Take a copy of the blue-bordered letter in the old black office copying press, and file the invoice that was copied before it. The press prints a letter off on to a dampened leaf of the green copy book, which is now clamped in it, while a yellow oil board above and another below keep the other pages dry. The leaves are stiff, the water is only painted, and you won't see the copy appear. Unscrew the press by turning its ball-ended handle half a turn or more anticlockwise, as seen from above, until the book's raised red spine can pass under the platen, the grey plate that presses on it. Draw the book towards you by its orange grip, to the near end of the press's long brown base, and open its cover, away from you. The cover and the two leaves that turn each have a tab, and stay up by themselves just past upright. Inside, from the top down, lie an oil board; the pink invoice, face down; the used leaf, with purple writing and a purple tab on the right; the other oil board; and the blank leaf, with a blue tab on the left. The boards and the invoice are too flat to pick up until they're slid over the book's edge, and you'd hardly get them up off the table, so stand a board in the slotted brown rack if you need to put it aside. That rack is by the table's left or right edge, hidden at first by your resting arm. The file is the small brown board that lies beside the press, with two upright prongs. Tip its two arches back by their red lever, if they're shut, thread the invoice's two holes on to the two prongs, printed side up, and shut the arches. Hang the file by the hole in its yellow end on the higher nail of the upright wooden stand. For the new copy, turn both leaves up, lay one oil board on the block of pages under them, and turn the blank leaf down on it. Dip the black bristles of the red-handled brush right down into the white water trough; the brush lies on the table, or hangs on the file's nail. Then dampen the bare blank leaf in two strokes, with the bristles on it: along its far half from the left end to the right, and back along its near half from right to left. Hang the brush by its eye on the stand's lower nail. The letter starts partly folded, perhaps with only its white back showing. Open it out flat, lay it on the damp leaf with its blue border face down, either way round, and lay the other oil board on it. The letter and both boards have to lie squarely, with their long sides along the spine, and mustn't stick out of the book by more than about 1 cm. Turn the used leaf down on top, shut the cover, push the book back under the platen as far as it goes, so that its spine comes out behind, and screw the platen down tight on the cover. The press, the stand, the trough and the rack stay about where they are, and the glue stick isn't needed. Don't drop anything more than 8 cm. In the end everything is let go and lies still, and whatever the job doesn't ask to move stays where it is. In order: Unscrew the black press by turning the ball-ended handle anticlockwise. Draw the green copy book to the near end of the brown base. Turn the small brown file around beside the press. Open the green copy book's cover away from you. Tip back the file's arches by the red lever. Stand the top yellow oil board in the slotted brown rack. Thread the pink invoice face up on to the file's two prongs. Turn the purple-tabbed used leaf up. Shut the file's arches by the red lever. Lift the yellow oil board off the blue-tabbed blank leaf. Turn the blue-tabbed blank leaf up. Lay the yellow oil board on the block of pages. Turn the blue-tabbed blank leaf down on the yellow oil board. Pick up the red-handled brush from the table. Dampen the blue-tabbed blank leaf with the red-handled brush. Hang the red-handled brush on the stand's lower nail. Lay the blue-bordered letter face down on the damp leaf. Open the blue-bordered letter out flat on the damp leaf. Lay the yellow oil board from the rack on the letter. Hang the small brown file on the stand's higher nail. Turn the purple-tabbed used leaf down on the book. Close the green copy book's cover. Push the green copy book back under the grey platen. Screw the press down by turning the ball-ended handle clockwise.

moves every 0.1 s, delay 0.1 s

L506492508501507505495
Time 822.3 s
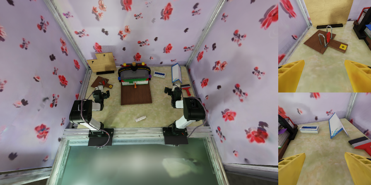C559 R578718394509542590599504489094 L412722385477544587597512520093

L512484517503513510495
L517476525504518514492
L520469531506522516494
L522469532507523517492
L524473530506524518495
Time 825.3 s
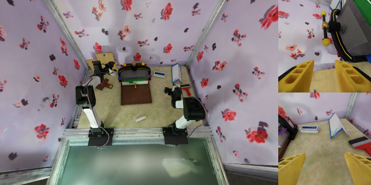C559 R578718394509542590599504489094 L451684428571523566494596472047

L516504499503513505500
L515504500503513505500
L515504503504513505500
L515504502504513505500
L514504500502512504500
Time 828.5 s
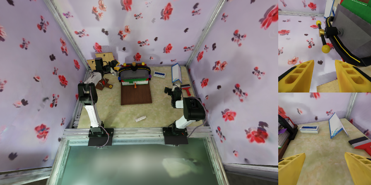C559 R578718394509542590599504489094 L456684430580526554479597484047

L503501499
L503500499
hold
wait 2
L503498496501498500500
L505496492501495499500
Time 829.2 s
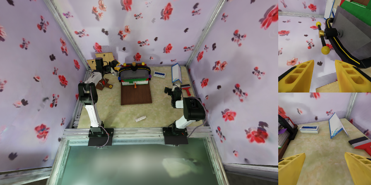C559 R578718394509542590599504489094 L457685429581526552480596483047

L513499504502495499500
L516497518503495499500
L511488522506495499500
L510493527505494499500
L507501525503494500500
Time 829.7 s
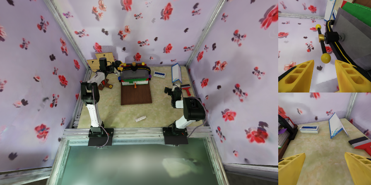C559 R578718394509542590599504489094 L464686431582526551480597483047

L507501523503494500500
L507501520501495500500
L505501517500495500500
L503501516500494500500
L502504513498494500500
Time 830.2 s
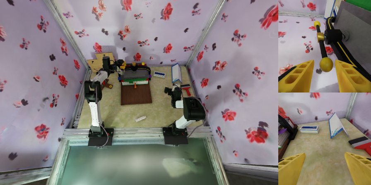C559 R578718394509542590599504489094 L469688437581525552480597484047

L502507511497495500500
L501507512497495500500
L499505510497495500500
L497504508497495500500
L496503506497495500500
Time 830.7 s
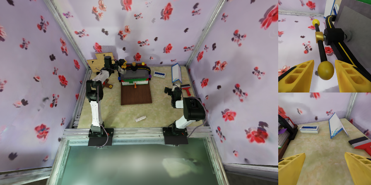C559 R578718394509542590599504489094 L471690439581526552480597483047

L496503505498495500494
L496503505498495500494
L497503505498495500488
L497503505498496500488
L496503505498496500488
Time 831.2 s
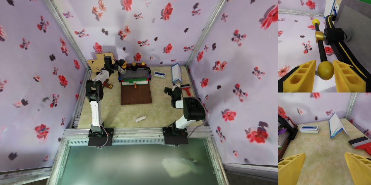C559 R578718394509542590599504489094 L471690440581526552480596483037

L497501505499496500488
L497500505499496500488
L497500505499496500494
L497500505499496500494
L498499503501498500494
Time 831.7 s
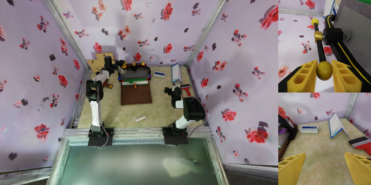C559 R578718394509542590599504489094 L471691440581527552480596482030

L500498500502501500504
L500498500
L500498500
L500498500
L500498500
L500498500
L500498500
L500498500
L500498500
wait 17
L505495490500501498500
L510491480499502496500
L513492473498502496500
L517493466496503497500
L518494466495500499500
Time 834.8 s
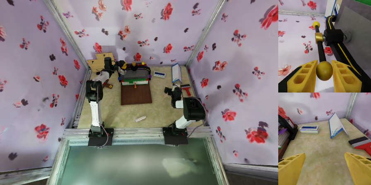C559 R578718394509542590599504489094 L471690438581523553482597485030

L518495467495498500500
L520495467495497500500
L522494466496498499500
L525494466497499499500
L527493465497500498500
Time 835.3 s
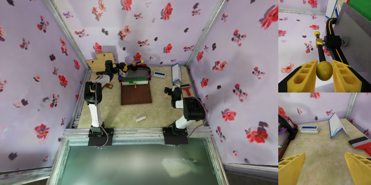C559 R578718394509542590599504489094 L473690432578522559484597484030

L529493466498500498500
L531492466498501498500
L533491466498501498500
L535491467499501498500
L539490466499501498500
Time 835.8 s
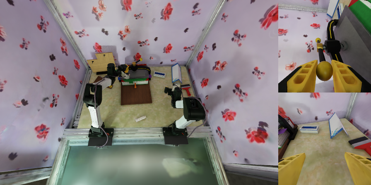C559 R578718394509542590599504489094 L477690427573520565487598484030

L541489467500501497500
L544489469500501497500
L546488470501501497500
L548484474501498497500
L549481478502494497500
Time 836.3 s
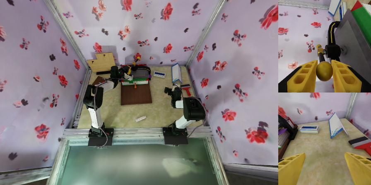C559 R578718394509542590599504489094 L483689423568519571490598484030

L547488486499490499500
L538496495497486500500
L535496499497484500500
L536495502497482500500
L535494508498478500500
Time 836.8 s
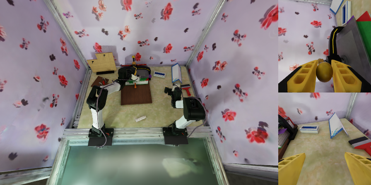C559 R578718394509542590599504489094 L496689421558519579492598482030

L531494513498475500500
L526494520498475500500
L521494525498475500500
L510495532498483502500
L500496537498490504500
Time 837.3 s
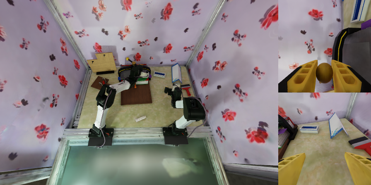C559 R578718394509542590599504489094 L509688430538519591496598481030

L493497526498494504500
L489497527498495504500
L484497533498495504500
L480497542498495504500
L473497544498494504500
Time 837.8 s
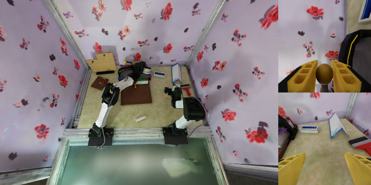C559 R578718394509542590599504489094 L513688440537520591494598480030

L463498543498492504500
L455498542498490504500
L456498532499489504500
L458499524499488504500
L469501512498489504500
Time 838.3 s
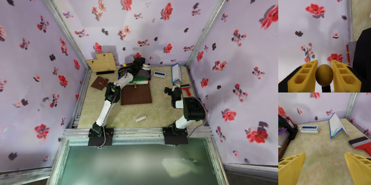C559 R578718394509542590599504489094 L513688450542521588493598480029

L477503507497491505500
L482505503496492505500
L486506500496493505500
L488507499495494505500
L491508497495495505500
L493508495495495506500
L495509494495496506500
L494509495494496506500
L493509495494496506500
L493509495495496506500
L494506498496496505500
L495503500497495504500
L495503500497495504500
L495503500497496504500
L495503500498495504500
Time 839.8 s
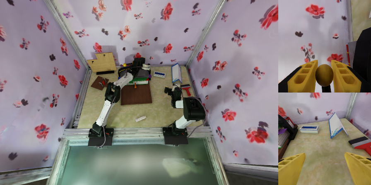C559 R578718394509542590599504489094 L513688450543521588493598480029

L495503500498495504500
L495503500498495504500
L495503500498495504500
L495503500498495504500
L495503500498495504500
L495503500498496503500
L496503499498496503500
L496503499498496502500
L496503499498496502500
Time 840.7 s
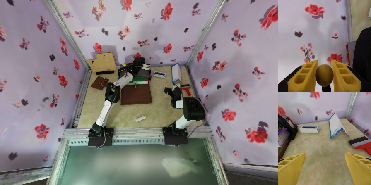C559 R578718394509542590599504489094 L513688450543522588492598480029

L496503500498497502500
L496502500498497502500
L496503500498497502500
L496502499499497501500
L496503500499497501500
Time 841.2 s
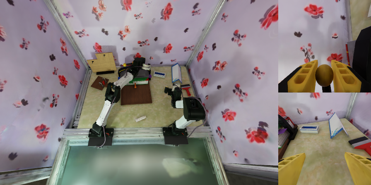C559 R578718394509542590599504489094 L513688450542523588491597479029

L496502500499497501500
L496502500499497501500
L496502500499497501500
L496502500499497501500
L496503500499497501500
L496502500499497501500
L496502500499497501500
L496502500499497501500
L496499499500497500530
L496497498502497498530
L496497498501497497518
L495500498499497497500
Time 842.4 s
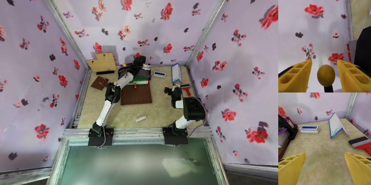C559 R578718394509542590599504489094 L514687450542521588489598482057

L495501498498498496500
L494501498498498496500
L491499489498498495500
L488497480497498495500
L484496473496497495500
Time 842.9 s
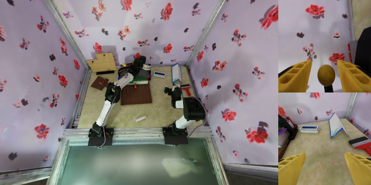C559 R578718394509542590599504489094 L513687449542519589489598484058

L483494471495497495500
R485500504498499500489 L483490473496497494500
R471500507496497500489 L483486475496496493500
R460499511494497500494 L483475476499496491500
R473499509495500500500 L486468482501496490500
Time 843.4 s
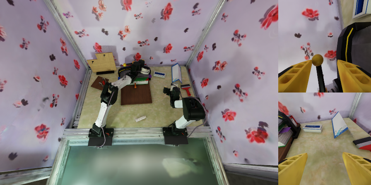C559 R571718395505543590600504493083 L510691439541526587485596478058

R477502507494502500487 L486468481498497491500
R475508505491502499487 L486473480494498493500
R468508507490502498494 L484484476488498496500
R475506505493502499500 L486490479489498496500
R477507503492503498488 L482498478486499498505
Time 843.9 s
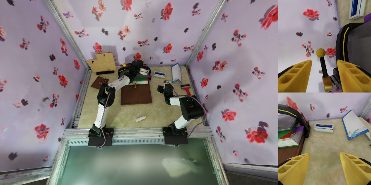C559 R556716398499548588600504499071 L507686434540530586484595474058

R475509502491503498488 L478505476484499500505
R467508505491502498494 L474508473481500501500
R475506503493502498500 L478502477485499499500
R477507500493503497488 L473502477485499499500
R475507499492503497488 L466504477483499500500
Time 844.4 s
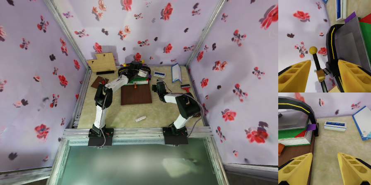C559 R542717400496554584600503503057 L503689427539546580477589461062

R467505501492502497494 L460508475481499501500
R475504500494502497500 L467504479485498500500
R478505498493503497490 L466504477485499500505
R476507496493503496490 L465506475483500500505
R467505498493502496494 L459509473481500501500
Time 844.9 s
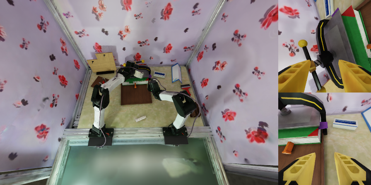C559 R529717401495558581600503505041 L494693422536560571472580447065

R475504497494502497500 L465504477485499500500
R477504496494502496494 L464504476485498500500
R476505495494503495494 L464505474484499500500
R468504496494502495500 L458506472482499500500
R476504495495502496500 L463502477485498499500
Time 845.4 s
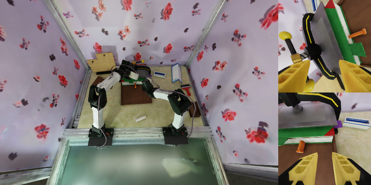C559 R514716400492562578600502508033 L482697417533573560467569435066

R477505495494502495500 L462502477485498499505
R477507496494503494500 L462501476484499499505
R468507498494503494500 L458501475483498500500
R477507495495502495500 L466495480486498499500
R481512501494503494500 L466498481486498499500
